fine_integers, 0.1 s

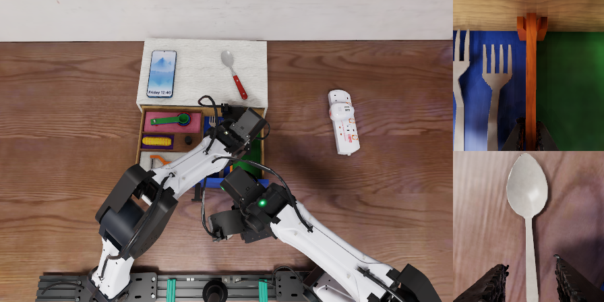R 152 -71 82, -5 17 -98, 96 27 0, 34. L 398 -45 35, 47 -2 -88, -4 -100 1, 6. Camera 75 -21 866, 32 -1 -95, -1 -100 1
15182,-7094,8193,-18141,-23872,-1572,3384,39798,-4548,3479,30332,-525,7576,558

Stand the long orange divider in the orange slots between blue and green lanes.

15207,-7071,8205,-18150,-23866,-1580,3334,39479,-4545,2771,30413,-540,7283,0
